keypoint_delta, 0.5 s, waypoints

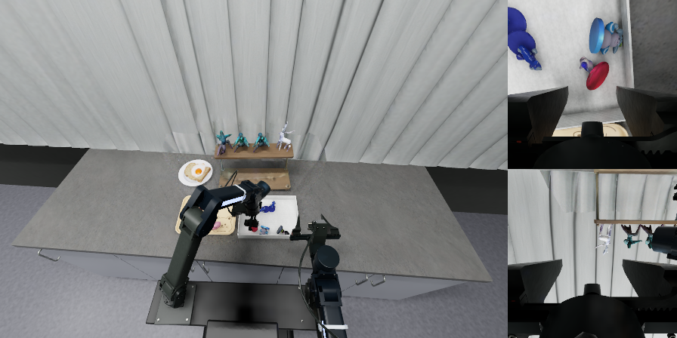R 209 711 347, -1 6 100, -100 1 -1, 84. L 0 894 428, 5 100 0, -17 1 -98, 54. Camera 987, 0 77 63, 100 0 0

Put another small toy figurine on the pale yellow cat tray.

R500500500 L505499497498499493497500503
